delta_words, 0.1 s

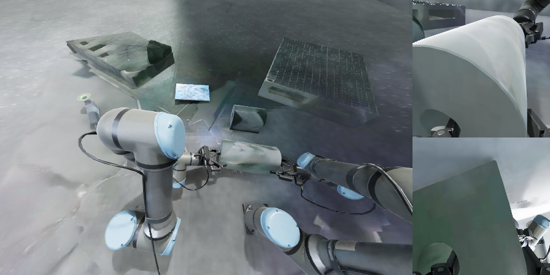R 394 682 175, -90 34 26, -36 -27 -90, 69. L 122 691 219, 95 31 9, 12 -10 -99, 73. Camera 775, 1 88 47, 100 -1 0

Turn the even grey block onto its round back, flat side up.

R right 1 down 1 away 4 tipaway 1 close 10 L right 1 up 1 away 1 tipaway 1 close 12
